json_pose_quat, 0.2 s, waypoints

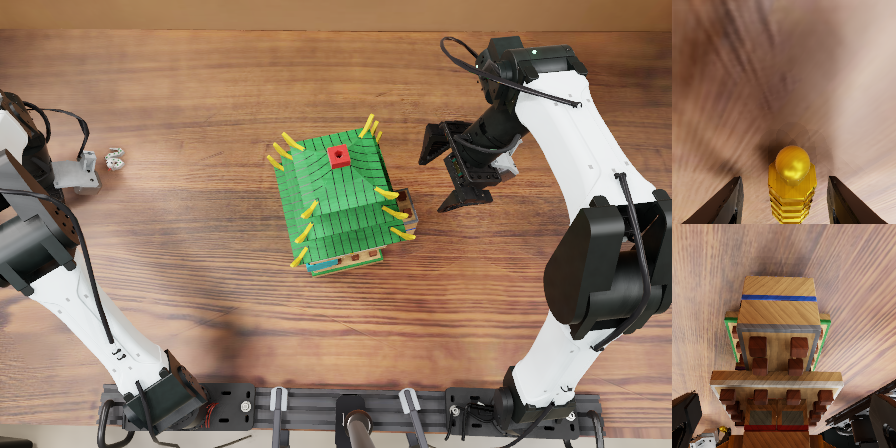R 328 -127 152, -15 45 -88, -96 -29 2, 81. L 336 562 16, -19 32 -93, -88 -48 1, 40. Camera -7 14 837, 36 2 -93, 2 -100 -1
{"right": {"position": [0.328, -0.127, 0.152], "rotation": [0.139, -0.777, 0.580, 0.201], "gripper": 0.081}, "left": {"position": [0.336, 0.562, 0.016], "rotation": [0.092, -0.845, 0.501, 0.165], "gripper": 0.040}}

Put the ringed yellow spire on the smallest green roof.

{"right": {"position": [0.328, -0.124, 0.144], "rotation": [0.150, -0.764, 0.592, 0.210], "gripper": 0.082}}
